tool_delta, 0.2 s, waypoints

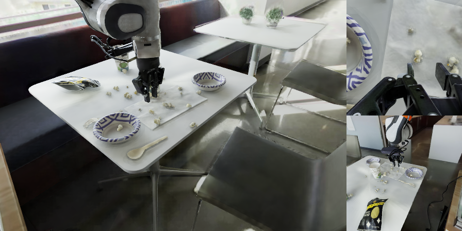R -86 402 686, 0 100 -1, 59 1 80, 37. Camera 473, -1 58 82, 100 2 0

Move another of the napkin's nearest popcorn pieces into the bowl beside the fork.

R500509522499500501499
